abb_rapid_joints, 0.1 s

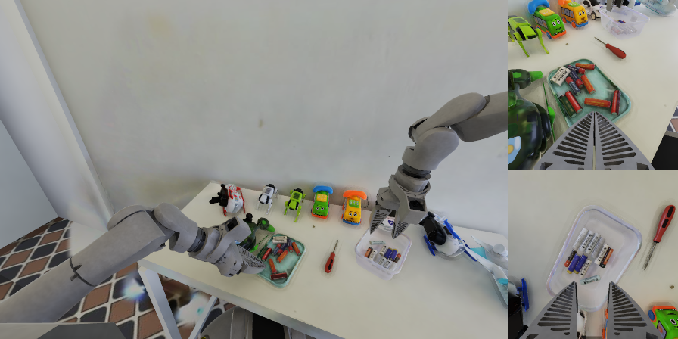R joints 46 -60 -154 -96 -22 38 42, 246 -376 78, 16 -2 -99, 30 95 2, 55. L joints 77 48 26 -131 -17 59 -42, 171 15 19, 25 -63 -74, -93 -36 -1, 0. Base. Camera -240 25 566, 89 1 -46, 0 -100 -2
T_ROB_R: MoveAbsJ [45.7,-60.1,-154.2,-95.6,-21.6,37.7,41.7], vmax, fine, tool0;
T_ROB_R: g_MoveTo 55.2;
T_ROB_L: MoveAbsJ [76.9,47.5,25.6,-131.3,-16.7,58.5,-42.4], vmax, fine, tool0;
T_ROB_L: g_MoveTo 0.0;
Set_base [0.0,0.0,0.0];

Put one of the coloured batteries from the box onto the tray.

T_ROB_R: MoveAbsJ [47.1,-61.3,-154.6,-101.4,-7.7,21.6,52.0], vmax, fine, tool0;
T_ROB_R: g_MoveTo 54.8;
T_ROB_L: MoveAbsJ [76.7,47.4,25.7,-131.3,-16.7,59.2,-42.3], vmax, fine, tool0;
Set_base [-0.2,-0.1,0.0];
